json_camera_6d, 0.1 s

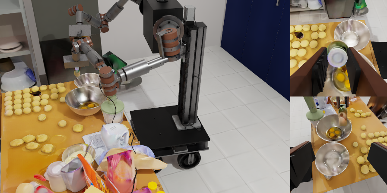R -430 -336 2194, 7 96 -28, -100 5 -8, 72. L -422 -176 2045, -17 32 93, 97 -12 22, 24. Base. Head 18 54. Camera 1282, 0 -83 -56
{"right": {"position": [-0.430, -0.336, 2.194], "rotation": [0.068, -0.279, -0.958, -0.995, 0.046, -0.084], "gripper": 0.072}, "left": {"position": [-0.422, -0.176, 2.045], "rotation": [-0.186, -0.940, 0.287, 0.967, -0.124, 0.221], "gripper": 0.024}, "base": [0.000, 0.000, 0.000], "head": [0.312, 0.943]}

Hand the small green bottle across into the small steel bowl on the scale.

{"right": {"position": [-0.430, -0.336, 2.194], "rotation": [0.069, -0.280, -0.958, -0.995, 0.046, -0.085], "gripper": 0.072}, "left": {"position": [-0.402, -0.196, 2.080], "rotation": [-0.157, -0.955, 0.252, 0.979, -0.117, 0.169], "gripper": 0.020}, "base": [0.000, 0.000, 0.000], "head": [0.311, 0.940]}
